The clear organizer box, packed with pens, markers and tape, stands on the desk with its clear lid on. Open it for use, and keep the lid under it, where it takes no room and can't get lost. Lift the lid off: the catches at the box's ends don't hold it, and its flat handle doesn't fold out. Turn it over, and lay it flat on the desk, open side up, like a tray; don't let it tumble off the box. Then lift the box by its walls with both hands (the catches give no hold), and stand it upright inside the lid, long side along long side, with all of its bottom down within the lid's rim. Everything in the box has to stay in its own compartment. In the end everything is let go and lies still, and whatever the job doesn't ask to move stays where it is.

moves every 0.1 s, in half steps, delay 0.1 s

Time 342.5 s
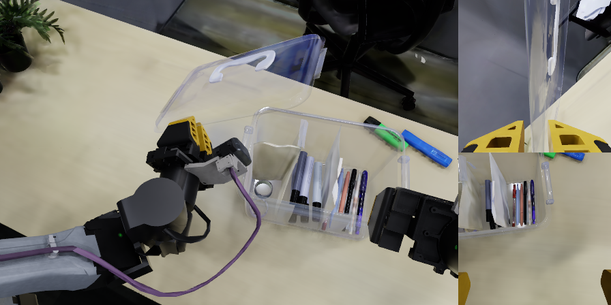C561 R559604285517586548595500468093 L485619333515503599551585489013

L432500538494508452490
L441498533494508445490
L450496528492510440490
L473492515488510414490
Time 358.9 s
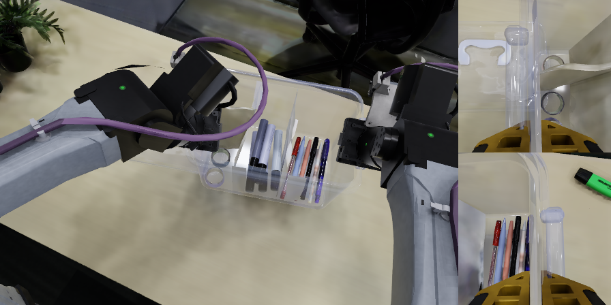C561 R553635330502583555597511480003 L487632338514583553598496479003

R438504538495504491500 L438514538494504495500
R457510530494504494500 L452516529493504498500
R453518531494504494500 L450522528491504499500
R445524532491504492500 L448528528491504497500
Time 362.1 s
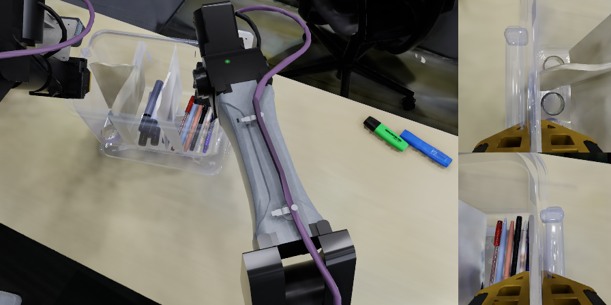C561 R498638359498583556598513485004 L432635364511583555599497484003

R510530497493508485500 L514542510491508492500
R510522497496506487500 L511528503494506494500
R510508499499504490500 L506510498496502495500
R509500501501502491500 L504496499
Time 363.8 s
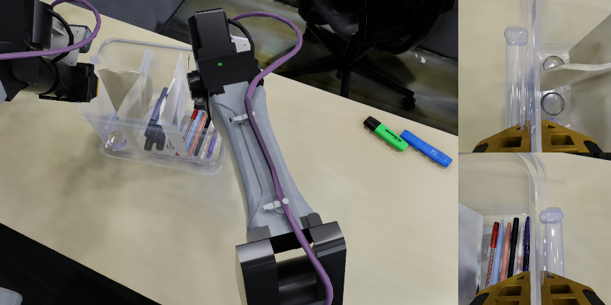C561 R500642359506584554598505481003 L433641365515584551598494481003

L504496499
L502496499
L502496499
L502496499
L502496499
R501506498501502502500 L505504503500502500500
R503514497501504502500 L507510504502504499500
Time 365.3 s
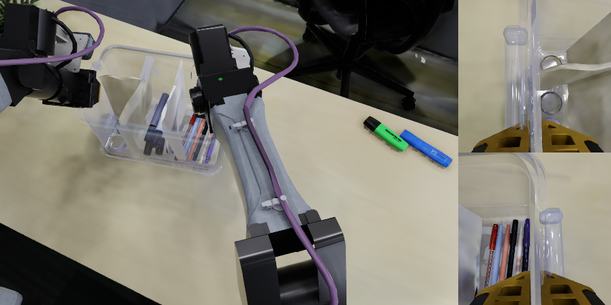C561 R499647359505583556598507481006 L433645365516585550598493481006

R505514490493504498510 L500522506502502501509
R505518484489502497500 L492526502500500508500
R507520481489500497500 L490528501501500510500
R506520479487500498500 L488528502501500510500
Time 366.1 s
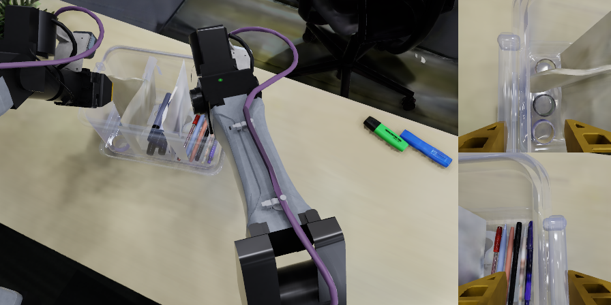C561 R500647359506583556598507479038 L435645366521583552597488479037

R498422434 L469430439497500509500
R497408428 L468412430499500509500
R494436441 L471432446499498509500
R491470459491498499500 L478462461494498508500
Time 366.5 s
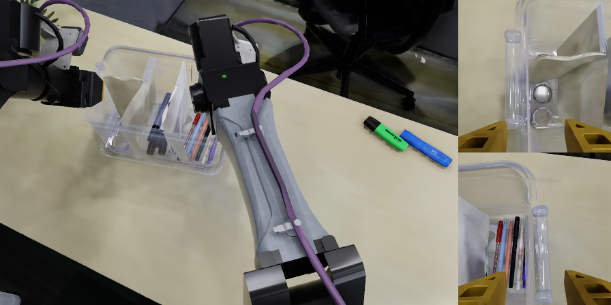C561 R501636353506582557597508478038 L434636360520582554597490479038

R492496475491498499500 L483494472490500509500
R495502483491498499500 L484506476488500508500
R492498488495498497500 L484504482492500509500
R492498488 L485502484492500509500
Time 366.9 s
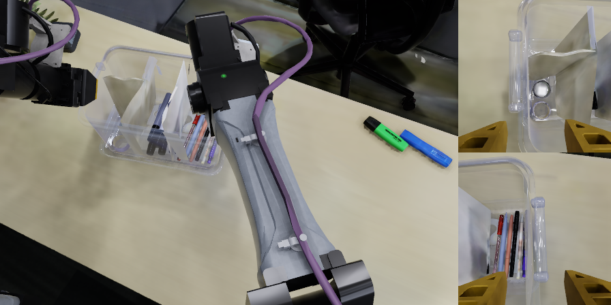C561 R501634350507583555597507478038 L433633358520582553597490479038

R491498492 L486498488494498508500
R494496495 L487498491497498505500
R498496499 L490498495
L493500498
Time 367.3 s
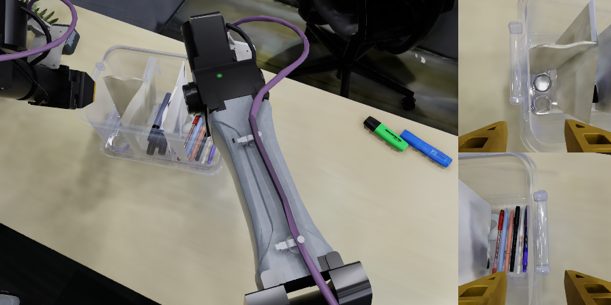C561 R500634349507584554598506479038 L432633356520584551597490478038

L496500499
hold
hold
hold
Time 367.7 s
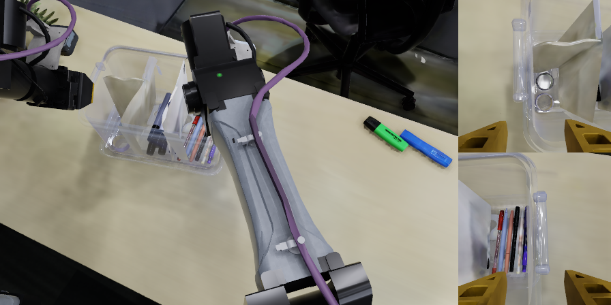C561 R500634349507584554598506479038 L432633356519584551597491479038

hold
hold
hold
hold
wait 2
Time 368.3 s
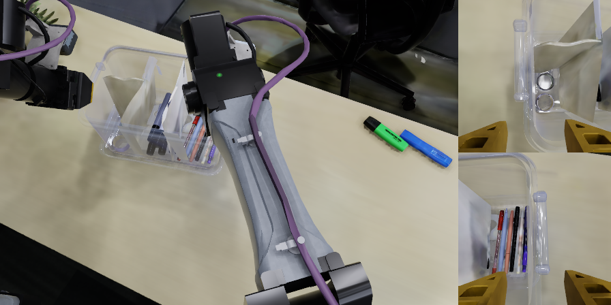C561 R500634349507584554598506479038 L431633356518584551597492479038

hold
hold
hold
hold
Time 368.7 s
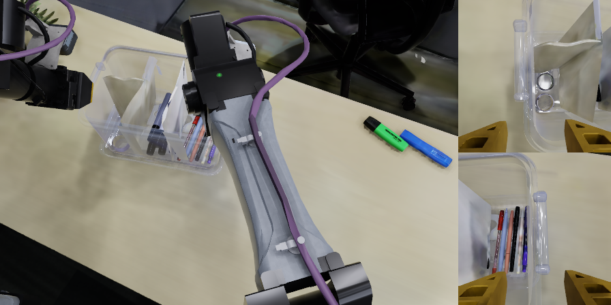C561 R500634349507584554598506479038 L431633356518584551597492479038

hold
hold
hold
hold
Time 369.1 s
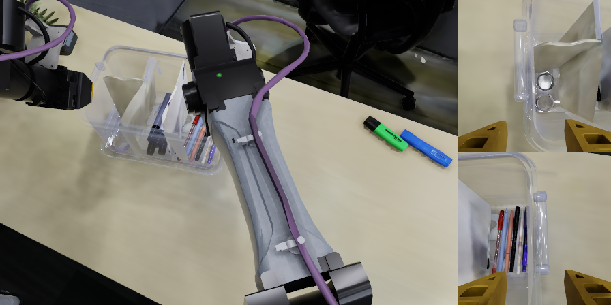C561 R500634349507584554598506479038 L431633356518584551597492479038

done
